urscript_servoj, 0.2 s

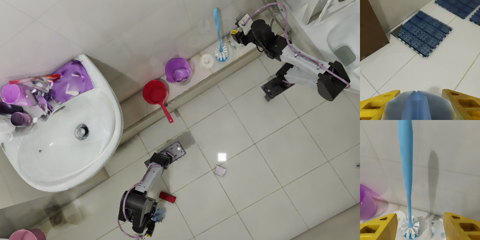R joints 14 52 28 -6 0 0, 304 -274 423, 84 21 -49, 25 -97 0, 44. L joints 130 122 31 54 0 0, -265 661 209, -52 60 -60, 76 65 0, 38. Camera -105 62 1665, 16 8 -98, -53 -83 -16
servoj([0.2480, 0.9046, 0.4943, -0.1042, 0.0037, -0.0060]) # right
rq_move(137) # right
servoj([2.2744, 2.1328, 0.5469, 0.9420, -0.0085, -0.0047]) # left
rq_move(151) # left

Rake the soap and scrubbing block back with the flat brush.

rq_move(134) # right
servoj([2.1783, 1.9965, 0.4813, 0.7295, -0.0141, -0.0040]) # left
rq_move(255) # left
